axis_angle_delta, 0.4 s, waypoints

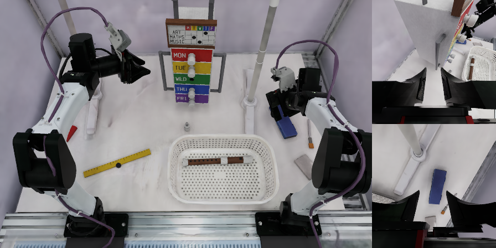R 383 -334 103, 60 16 -78, 40 -91 13, 75. L 434 145 286, 46 -87 -19, -88 -47 -1, 38. Camera -175 0 944, 51 2 -86, 0 -100 -2

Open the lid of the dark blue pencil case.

right position: -0.3 -2.9 -3.3; rotation: 0.25 0.67 -0.70 12.3; gripper: 7.5
left position: 0.0 0.0 -0.3; rotation: -0.18 0.85 -0.50 0.9
